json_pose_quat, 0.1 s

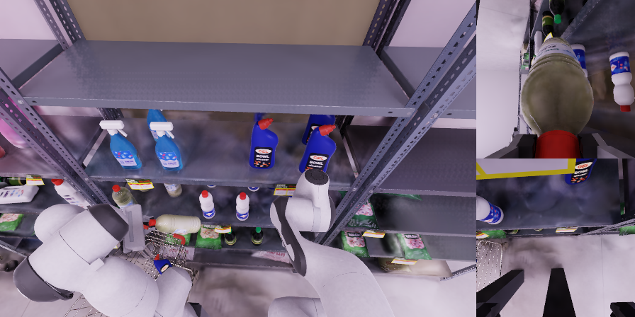R 334 -227 318, 4 0 -100, -2 -100 0, 78. L 326 380 205, 38 -90 -22, 92 39 3, 29. Camera -82 -20 1149, 64 4 -76, 5 -100 0
{"right": {"position": [0.334, -0.227, 0.318], "rotation": [0.001, -1.000, 0.012, -0.018], "gripper": 0.078}, "left": {"position": [0.326, 0.380, 0.205], "rotation": [0.526, 0.440, 0.646, -0.337], "gripper": 0.029}}

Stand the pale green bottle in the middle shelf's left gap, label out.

{"left": {"position": [0.360, 0.358, 0.238], "rotation": [0.591, 0.341, 0.666, -0.300], "gripper": 0.000}}
